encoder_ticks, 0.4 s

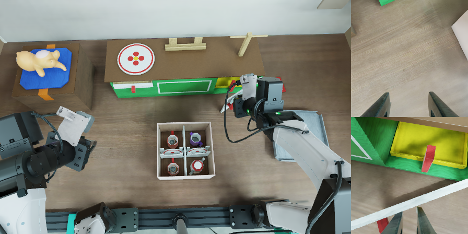R joints 3 86 46 -9 -6 -7, 384 -209 111, 63 14 -76, 21 -98 -1, 9. L joints 19 57 62 -72 20 39, 212 262 231, 46 -20 -87, -40 -92 0, 34. Camera 68 28 791, 35 -1 -94, -3 -100 0
2084,3027,2574,1941,1979,1973,9,2259,2694,2749,1227,2281,2495,34

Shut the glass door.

2146,3112,2663,1936,2089,2089,9,2259,2694,2749,1227,2281,2495,34
